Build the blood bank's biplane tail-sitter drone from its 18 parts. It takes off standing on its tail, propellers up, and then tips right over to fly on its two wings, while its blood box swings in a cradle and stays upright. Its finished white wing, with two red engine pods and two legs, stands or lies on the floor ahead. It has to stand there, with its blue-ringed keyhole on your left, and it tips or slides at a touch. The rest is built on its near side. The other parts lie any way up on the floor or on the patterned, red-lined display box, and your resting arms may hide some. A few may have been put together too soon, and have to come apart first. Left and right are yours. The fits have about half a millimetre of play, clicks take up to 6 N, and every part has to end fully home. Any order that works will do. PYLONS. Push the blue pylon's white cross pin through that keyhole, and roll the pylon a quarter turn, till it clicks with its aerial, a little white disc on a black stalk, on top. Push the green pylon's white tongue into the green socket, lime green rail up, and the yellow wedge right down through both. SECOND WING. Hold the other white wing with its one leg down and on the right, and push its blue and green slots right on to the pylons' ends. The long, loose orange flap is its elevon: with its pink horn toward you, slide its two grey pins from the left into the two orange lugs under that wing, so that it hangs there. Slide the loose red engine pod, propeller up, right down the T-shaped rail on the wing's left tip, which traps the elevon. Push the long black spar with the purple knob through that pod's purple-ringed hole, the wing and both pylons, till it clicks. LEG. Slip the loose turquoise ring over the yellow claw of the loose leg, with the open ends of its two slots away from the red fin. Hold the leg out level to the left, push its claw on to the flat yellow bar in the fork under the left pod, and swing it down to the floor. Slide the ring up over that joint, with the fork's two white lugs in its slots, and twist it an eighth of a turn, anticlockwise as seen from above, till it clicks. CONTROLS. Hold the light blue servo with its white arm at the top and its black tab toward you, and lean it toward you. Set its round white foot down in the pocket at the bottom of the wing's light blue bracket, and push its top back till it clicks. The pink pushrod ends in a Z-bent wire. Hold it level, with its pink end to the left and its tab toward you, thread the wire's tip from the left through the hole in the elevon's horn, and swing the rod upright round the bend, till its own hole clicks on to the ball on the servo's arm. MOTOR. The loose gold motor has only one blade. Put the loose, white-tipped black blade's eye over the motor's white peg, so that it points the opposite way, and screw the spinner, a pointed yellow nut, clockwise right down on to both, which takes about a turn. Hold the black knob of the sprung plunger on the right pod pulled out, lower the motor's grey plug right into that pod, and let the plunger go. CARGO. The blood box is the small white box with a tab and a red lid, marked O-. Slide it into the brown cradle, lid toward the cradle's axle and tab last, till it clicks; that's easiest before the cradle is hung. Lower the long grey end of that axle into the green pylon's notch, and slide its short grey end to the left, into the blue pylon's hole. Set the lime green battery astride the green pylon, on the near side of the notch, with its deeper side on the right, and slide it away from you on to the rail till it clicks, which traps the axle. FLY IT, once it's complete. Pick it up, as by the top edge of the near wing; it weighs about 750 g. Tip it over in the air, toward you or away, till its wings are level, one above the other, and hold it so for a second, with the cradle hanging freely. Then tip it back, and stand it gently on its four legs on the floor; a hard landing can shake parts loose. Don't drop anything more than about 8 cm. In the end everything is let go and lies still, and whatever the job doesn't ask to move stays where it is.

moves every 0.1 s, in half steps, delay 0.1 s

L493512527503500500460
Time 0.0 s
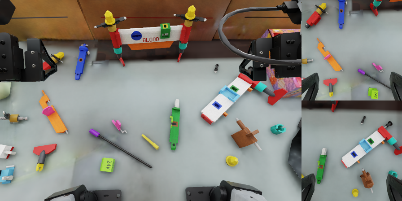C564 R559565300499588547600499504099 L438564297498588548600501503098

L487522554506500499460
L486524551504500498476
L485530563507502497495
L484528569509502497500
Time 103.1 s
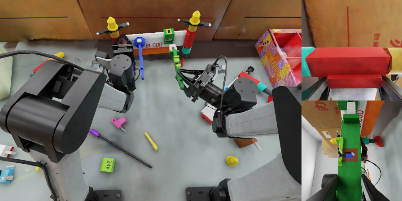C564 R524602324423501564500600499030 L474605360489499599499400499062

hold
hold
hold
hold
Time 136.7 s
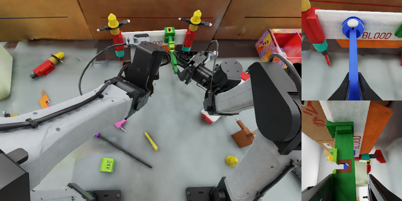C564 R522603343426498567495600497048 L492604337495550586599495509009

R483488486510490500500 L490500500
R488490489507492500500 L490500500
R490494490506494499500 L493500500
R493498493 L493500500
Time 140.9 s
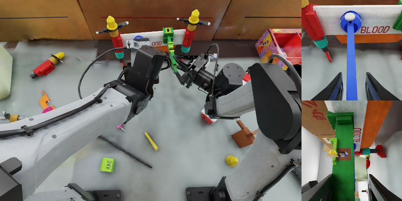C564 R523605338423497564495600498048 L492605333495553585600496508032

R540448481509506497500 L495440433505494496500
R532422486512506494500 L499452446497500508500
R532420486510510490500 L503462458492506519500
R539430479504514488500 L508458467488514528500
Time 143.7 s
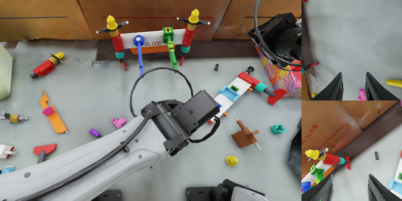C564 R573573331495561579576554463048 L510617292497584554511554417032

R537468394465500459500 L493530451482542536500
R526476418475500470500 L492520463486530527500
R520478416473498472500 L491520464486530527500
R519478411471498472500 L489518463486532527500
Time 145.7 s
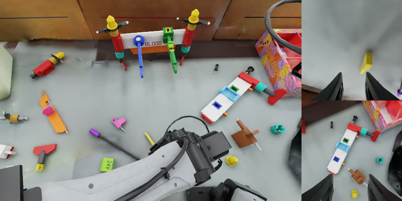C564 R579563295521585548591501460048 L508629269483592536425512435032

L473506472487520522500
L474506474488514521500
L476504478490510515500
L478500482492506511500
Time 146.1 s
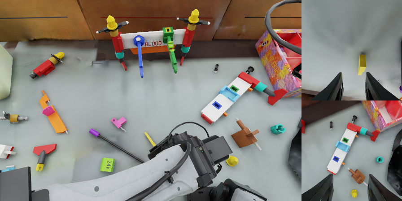C564 R579563295521585548591500459048 L507630267481592535419505442032

L480498486493504510500
L482496487494502508500
L482496487496500509500
L485496490497500508500
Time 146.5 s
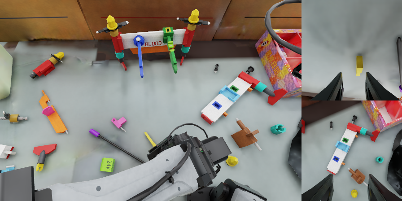C564 R579563295521585548591500459048 L506631267479592534418502443032

L491496491
L495498497
hold
hold
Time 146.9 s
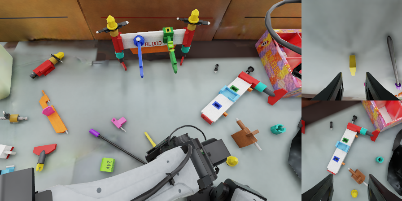C564 R579563295521585548591501459048 L505631265476592532417499444032

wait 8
L500510507500500497500
L496520512498498496500
L494528515
L494526513
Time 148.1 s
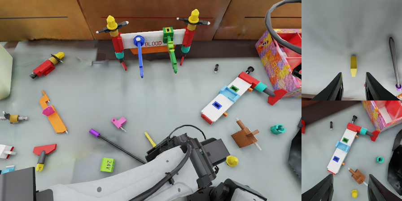C564 R579563295521585548591501459049 L505631266477592533418500443032

L495526511
L496526509
L493530510
L493530510
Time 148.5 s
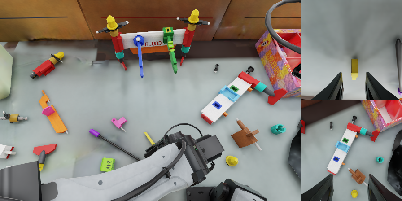C564 R579563295521585548591501459049 L504634267478592532419501442032

L494530508
L493528507
L494522505500502500476
L495516504499502502476
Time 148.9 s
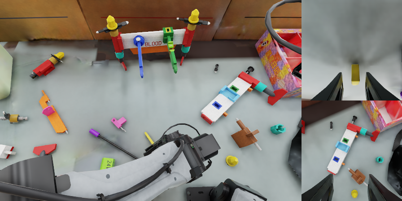C564 R579563295521585548591501459049 L504637268478592532419501442026

L495512504499502502488
L497510505
L497510505
L497510505
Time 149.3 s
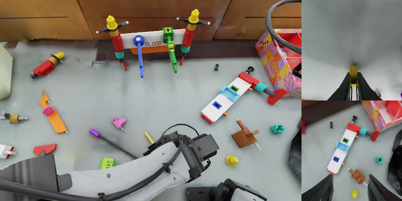C564 R579563295521585548591501459049 L503637268478592532418501442010

L498510503499502502490
L496510502499500502490
L496508502500500500491
L496508502
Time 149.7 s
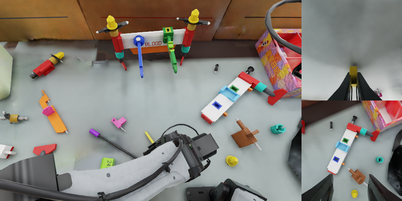C564 R579563295521585548591501459049 L503637268479592532418501443009

L496510502
L496508502
L494508501
L494508501
L494508501
L494508501
L494508501
L494508501
L494508501
L494508501
L494508501
L494508501
L494508501
L494508501
L497494500
L500480500
L510464510503494495491
L516448519506486492491
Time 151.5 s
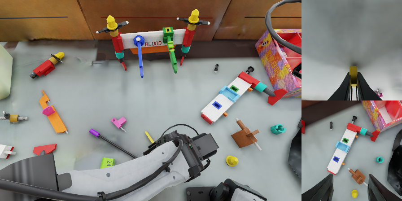C564 R579563295521585548591501459049 L503637269478592532418501443009

L530440533511476484491
L538438544516466477491
L539440549520458475491
L537442552520454475491
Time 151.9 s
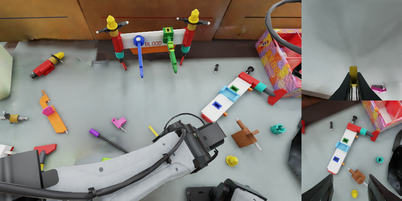C564 R579563295521585548591501459049 L509631274483592534425510435009

L533444555520452475491
L529446557520452475491
L526444557521452473491
L528442558521452473491
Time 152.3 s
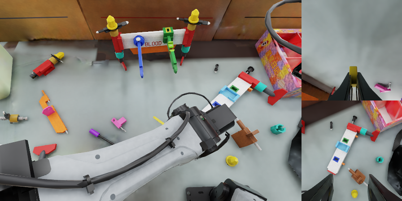C564 R579563295521585548591501459049 L515624283488591539443526422009

L528440558521452470491
L526438560521452470491
L522436559521452470491
L519436560522450469491
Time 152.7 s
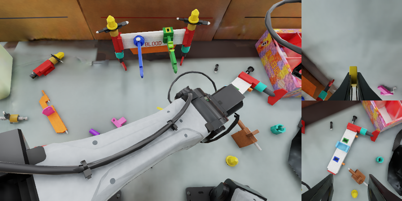C564 R579563295521585548591501459049 L519617292492589544466539415009

L516434560522450469491
L515434559522452469491
L514432561520452468491
L514430561521452466491
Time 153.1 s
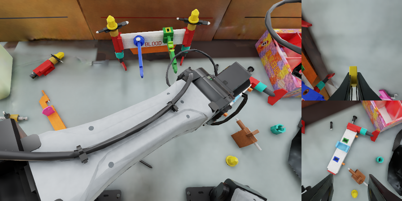C564 R579563295521585548591501459049 L522610301494587550491549413009

L509430560521452466491
L506430561522452464491
L503428558522452464491
L502426560522452464491
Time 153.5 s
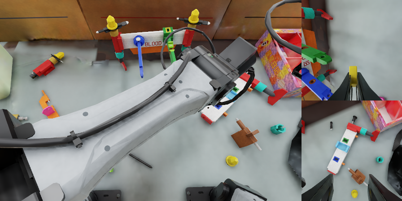C564 R579563295521585548591501459049 L524602310496583555518555419009

L500424559522452464491
L499424558524452463491
L497442539517466473491
L497460522513478482491
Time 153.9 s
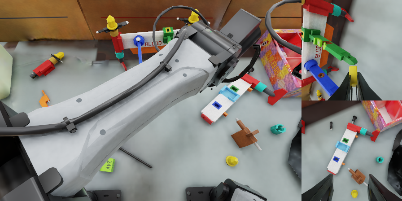C564 R579563295521585548591501459049 L524593319497579561543557430009

L500472510510486490491
L502476504507490493491
L504476505508492496491
L504476505508494496491
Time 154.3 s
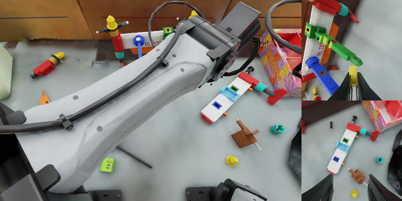C564 R579563295521585548591501459049 L523592321496578562549556433009

L504478505508496496491
L502484501505498496491
L502488501
L502488501
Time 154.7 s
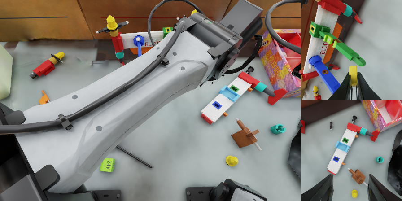C564 R579563295521585548591501459049 L523590321495577564552557436009

L502490501
L503490500
L503490500
L503490500
L503492500
L503492500
L501492498
L501494498
L501496498
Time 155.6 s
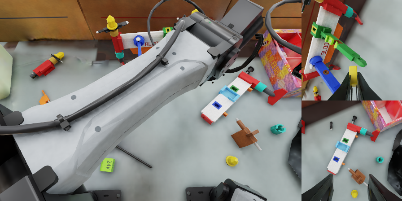C564 R579563295521585548591501459049 L523590322496576564552557436009

hold
hold
L499484516504488491491
L494466533509478480491
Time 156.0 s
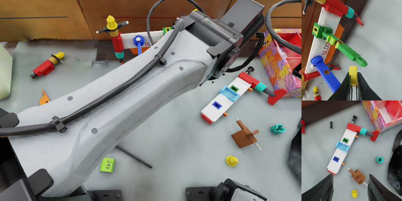C564 R579563295521585548591501459049 L523589322496576565553557437009

L490452546512468472491
L482458553513462470491
L473466557512458469491
L473478557509456470491
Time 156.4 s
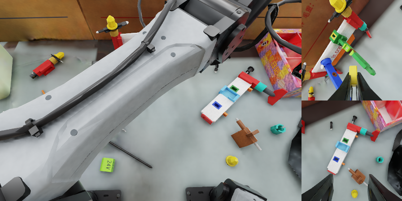C564 R579563295521585548591501459049 L524577327501570572569551450009

L473486557508458471491
L473486557508458471491
L468486553508458471491
L466484552509460470491
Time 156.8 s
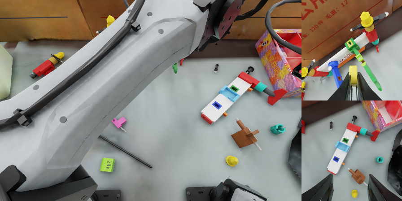C564 R579563295521585548591501459049 L521567335499563577586540469009

L463484550507460469491
L463484550508460467491
L474506555507466473491
L483530556503470478491
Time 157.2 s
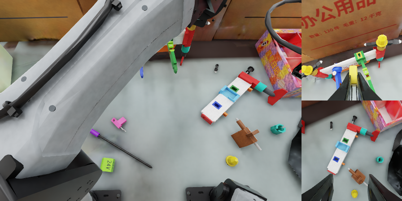C564 R579563295521585548591501459049 L516558342497557582597523488009

L496556561500476486491
L505566567502480487491
L505568569504482488491
L502564570505484486491
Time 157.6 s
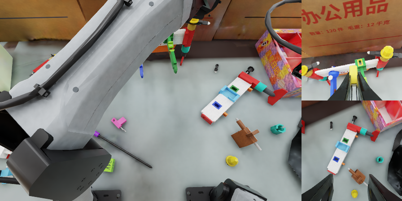C564 R579563295521585548591501459049 L515561348493555583599514499009

L500566570505484486491
L501572569504484488491
L502578567502484490491
L502578560501486491491
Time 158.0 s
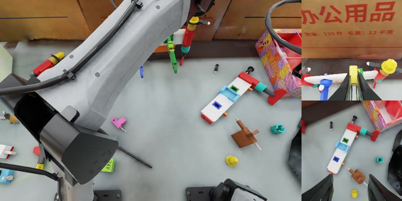C564 R579563295521585548591501459049 L516564357492552585600505506009

L498570552500488493491
L493560544501490496491
L494558537500490497491
L494562533498492499491
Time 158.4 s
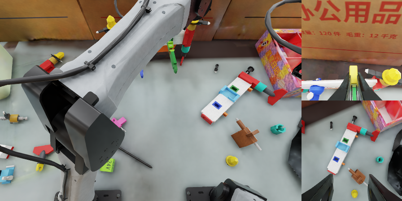C564 R579563295521585548591501459049 L516568362492550586600500510009

L494568530494492501491
L493570527493494503491
L490570525493494503491
L491568520495494504491
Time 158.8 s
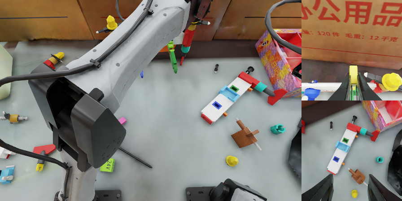C564 R579563295521585548591501459049 L517570364491549587599497512009

L490566518494496505491
L491554516494496505491
L491544516495496504491
L490540515495496504491
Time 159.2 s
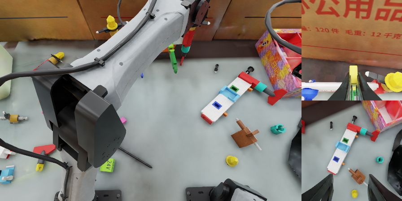C564 R579563295521585548591501459049 L517574365491549587599497512009

L490542515495496504491
L491542513495496504491
L491542513495496504491
L492542511494496505491
L494538508494498505491
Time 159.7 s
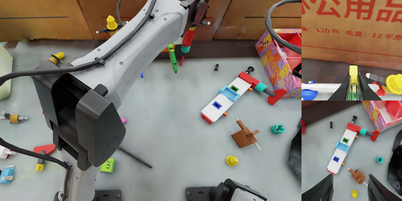C564 R579563295521585548591501459049 L516575366490549587599497513009

L498524503
L498508499
L500494500
L500494500
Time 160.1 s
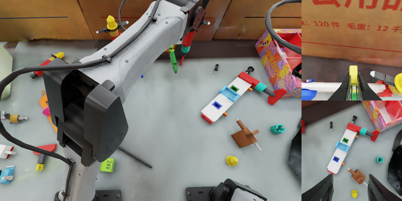C564 R579563295521585548591501459049 L516580366488551585599499514009

L500494500
L500492500
L500494500
L500494500
L500494500
L500494500
L500494500
L500494500
L500494500
L500494500
L500494500
L500494500
L502496497502504501491
L507498493503506502491
L507502493503506502491
L504500491502506501491
L504488491503504500491
L504484491
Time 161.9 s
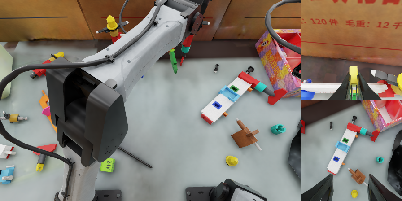C564 R579563295521585548591501459049 L516582367489551585599501513009

L502484490
L502486490
L504488491
L507490490503504502491
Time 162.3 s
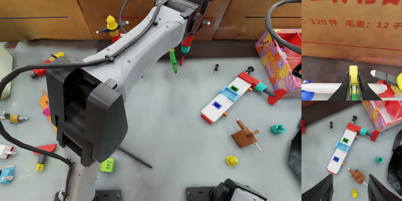C564 R579563295521585548591501459049 L516583367489551586599501513009

L507490490502506501491
L505492489500508500491
L502490490500508497491
L504490488502506494491
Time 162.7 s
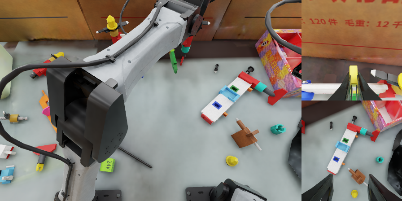C564 R579563295521585548591501459049 L516583367489551586599501512009

L502488490503504495491
L501488491505500496491
L505490493506498499491
L505494493
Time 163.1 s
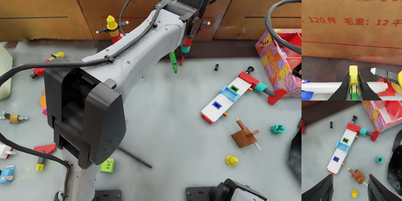C564 R579563295521585548591501459049 L516584367490550586599501512009

L506498492502498501491
L503504492497498500491
L500508493498502499491
L497512493497504498491
L500516493500506497491
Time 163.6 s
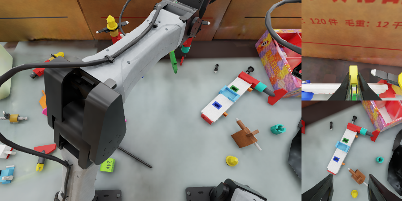C564 R579563295521585548591501459049 L516584367489550586599500512009

L503512492502508497491
L503504492504506498491
L506492495506504499491
L503488495
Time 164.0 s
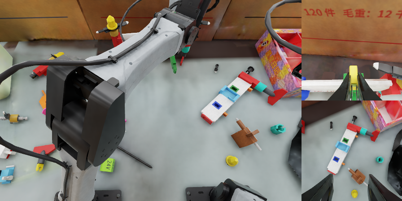C564 R579563295521585548591501459049 L516589366490550586599501511009

L503490495502500497491
L503492495
L503490495
L505490493
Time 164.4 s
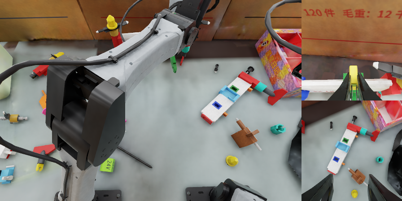C564 R579563295521585548591501459049 L516589366490550586599501511009

L503490495
L503490495
L503490495
L502492494
L503492495
L502492494
L501492496
L500492497
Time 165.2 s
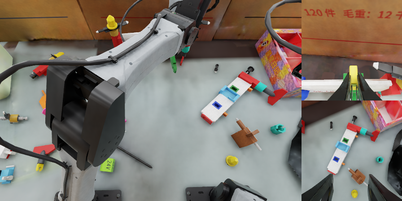C564 R579563295521585548591501459049 L516588366490550586599500511009

hold
L501504498
L501508498
L500506500
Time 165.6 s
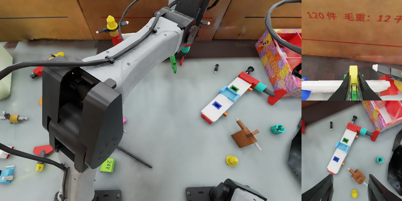C564 R579563295521585548591501459049 L516587366490549587599499511009

L500506500
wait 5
L502506501499500504491
L502508501500500507491
L500514503497504505491
L500518503494508501491
L497524500497506498491
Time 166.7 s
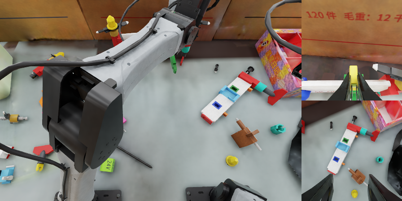C564 R579563295521585548591501459049 L516587366490549587599500511009

L500526497499506494491
L498512499502504494491
L499502502505500496491
L500508500507496500491
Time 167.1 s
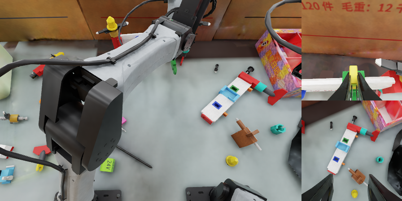C564 R579563295521585548591501459049 L516592365493550586600499509009

L500506500506496502491
L500510500500498503491
L499516502495500504491
L499516502495500504491
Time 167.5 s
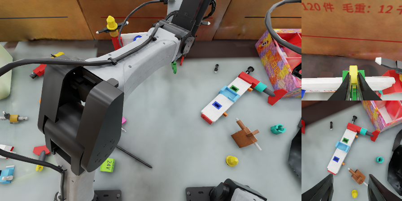C564 R579563295521585548591501459049 L516592365492548587600499510009

L499516502495500504491
L502516501495500504491
L502516501495500504491
L502514501495500504491
L500514503
L500514503
L499512502
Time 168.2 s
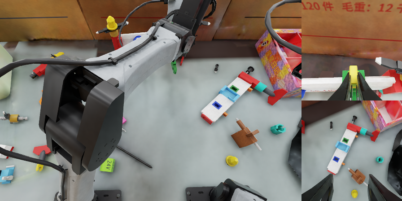C564 R579563295521585548591501459049 L516592365492549587600500510009

L500510500
L500508500
L500508500
L500508500
L500508500
L500508500
L500506500
L500506500
L500506500
L500506500
L501506498
L501506498
L500506500
L500506500
L500506500
L501504498
L500500500
L500500500500500500520
L500502500500500500520
L500500500500500500516
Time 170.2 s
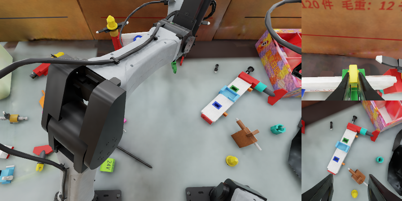C564 R579563295521585548591501459049 L516594366491550586599501510020

L500482500
L501480498
L501482498
L498482499
L498482499
L498482499
L501482498
L500482500
L500482500
L500484500
L500484500
L500484500
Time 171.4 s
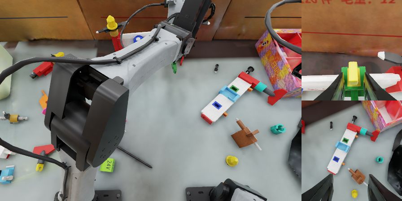C564 R579563295521585548591501459049 L516595366491551586599501510028

L500484500
L502488501
L502494501
hold
